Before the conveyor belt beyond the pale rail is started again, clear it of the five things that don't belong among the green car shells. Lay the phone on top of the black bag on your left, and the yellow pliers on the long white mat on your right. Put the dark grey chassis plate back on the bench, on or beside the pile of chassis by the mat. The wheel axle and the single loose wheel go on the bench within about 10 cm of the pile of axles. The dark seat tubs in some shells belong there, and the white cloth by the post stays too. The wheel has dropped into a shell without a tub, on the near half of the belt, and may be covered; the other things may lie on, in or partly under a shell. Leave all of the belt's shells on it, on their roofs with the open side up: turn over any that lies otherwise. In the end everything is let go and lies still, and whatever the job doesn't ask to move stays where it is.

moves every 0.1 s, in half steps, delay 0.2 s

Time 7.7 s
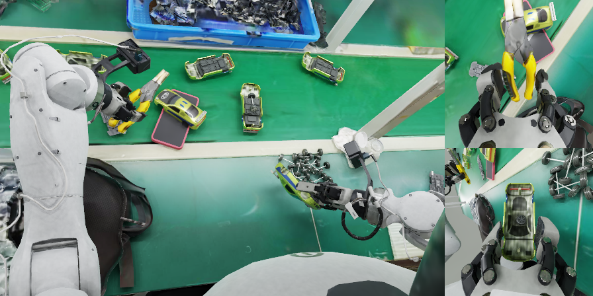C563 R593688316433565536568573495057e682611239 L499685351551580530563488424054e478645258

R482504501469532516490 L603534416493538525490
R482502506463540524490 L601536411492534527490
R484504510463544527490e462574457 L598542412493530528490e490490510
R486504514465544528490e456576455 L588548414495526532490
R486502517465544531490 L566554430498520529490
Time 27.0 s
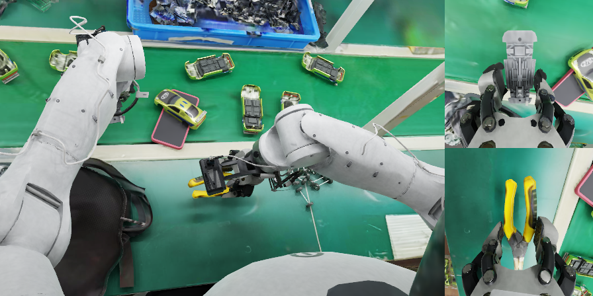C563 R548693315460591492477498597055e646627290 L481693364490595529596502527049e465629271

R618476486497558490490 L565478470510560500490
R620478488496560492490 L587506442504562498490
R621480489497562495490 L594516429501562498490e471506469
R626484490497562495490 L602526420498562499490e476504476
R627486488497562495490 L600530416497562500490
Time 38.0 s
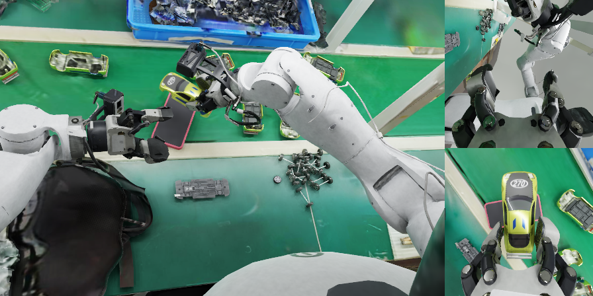C563 R528683366443578527540498592058e622632296 L516657328598505521497407536082e442630243

R553484443543464526490
R550484440544464525490
R547488438545464520490
R544490435546466519490
R534490438548468517490e548496456
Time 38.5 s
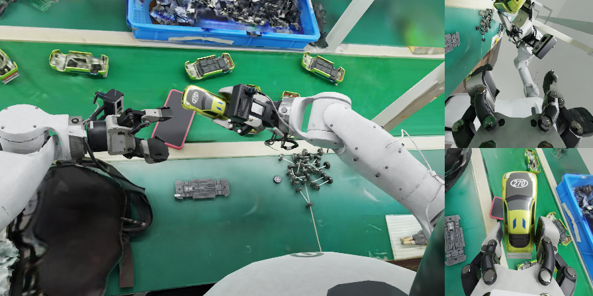C563 R540674354416546529513464593058e650634282 L516657328598505521497407536082e442630243

R529488441548468517490e533498465
R512482453550470517490
R505482465553472514490
R486482479547476512490
R474480497545480510490
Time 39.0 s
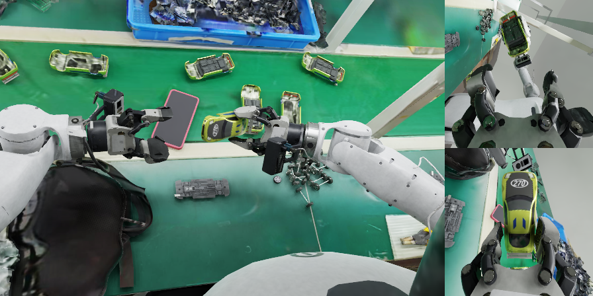C563 R546667341403519518498425566058e659632275 L516657328598505521497407536082e442630243

R469474504534484509490
R475476506523488506490
R486486504512494504490
R494498501
R497504498
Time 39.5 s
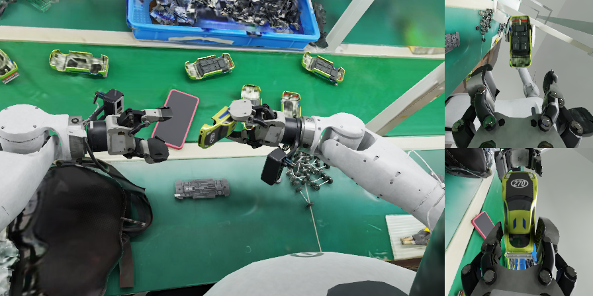C563 R541661340401507508497408539058e655633278 L516657328598505521497407536082e442630243

R498502496
R498502496
R498504496
R497504498
R498504499
R498504496
R498502496
R498502496
R498504496
R498504499
R498504499
R500504497
R498502496
R498504496
R498504496
R498504499
R500504497
R498504496
R498504496
R498502496
R498502496
R498504496
R498504499
R498504499
R500504497 L525500507
R500504497 L548498513
R498504499 L568496511499500502500
R498504499 L564496510
R500504497 L553496507
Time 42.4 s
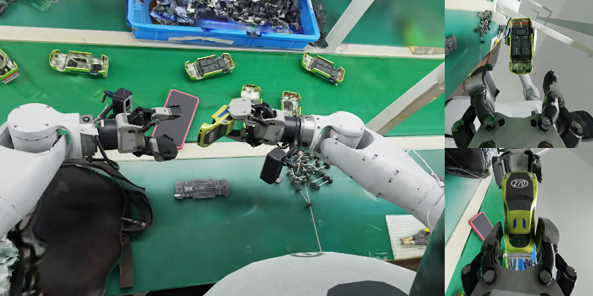C563 R540661340400506507497408538058e654633279 L522658331597506522498407536082e443632245

R498504496 L533498506
R498504496 L528498504
R498504496 L526500506
R500504497 L528500504
R498504496 L523500503
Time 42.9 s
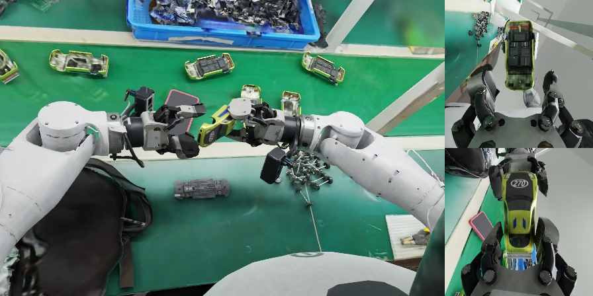C563 R540661340400506507497408538058e654633279 L533657333597506522498407536082e447634247

R498502499 L513500503
L512500502
L512502502e513510500
L514502501e513512500
L513500503
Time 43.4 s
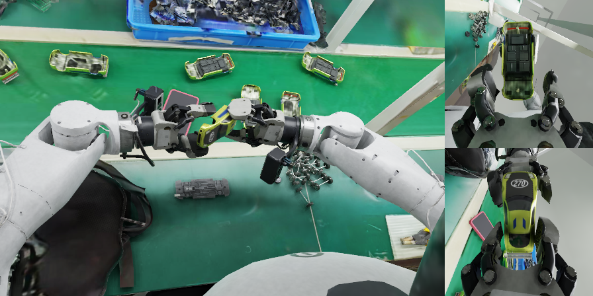C563 R540661340400506507497408538058e654634279 L537657333597507522498407536082e449635249

L513502503
L507502501
L503502500500500500460
L501502498500500500460
L501502498499500502460
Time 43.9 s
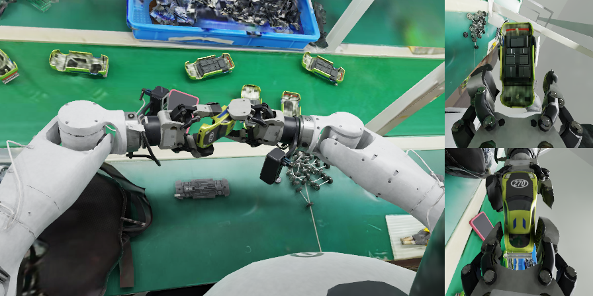C563 R540661340400506507497408538058e654634279 L539657334597506522498407536076e451636249

L502498501500500500460
L502498501500500500460
L502498501500500500460
hold
hold
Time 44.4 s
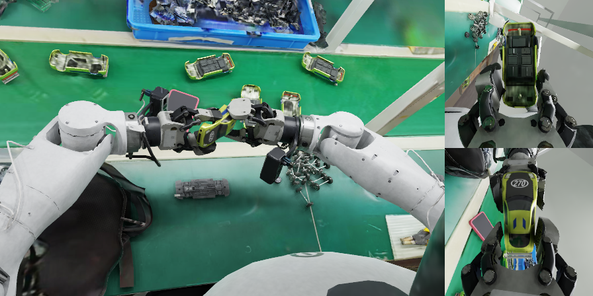C563 R540661340400506507497408538058e654634279 L539658334597507522498407536058e451636249

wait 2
R500502497500500500524
R500502497500500500524
R500500500500500500520
R500496503500502500505
R500494503
R500494503
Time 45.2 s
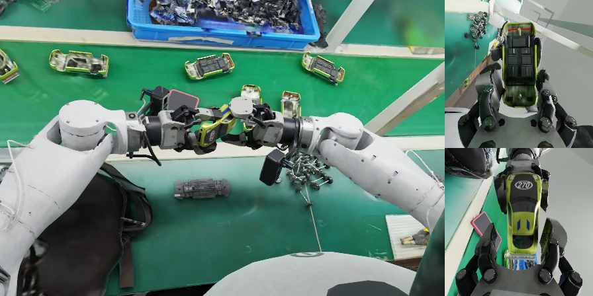C563 R540662339400507507496408538080e654634278 L540657334597507522499407536058e451636249

R503496505
R503498505 L471498492
R503498505 L440498486
R503496505 L423502488503498505490
R503496505 L426504490505498509490
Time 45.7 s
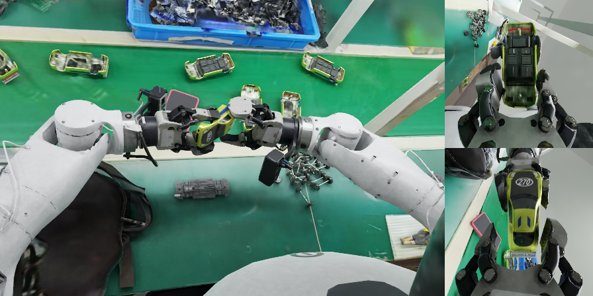C563 R540662339400507507496408538080e654634278 L536657333597506521498407536058e449635248

R503496505 L441514504516496525490
R503496505 L455526518525496543490
R502502494492506491500 L465528525529498551490
R501506483483512479500 L467532532531498555490e485478503
R500504472471518469500 L465538534531498555490e491484505
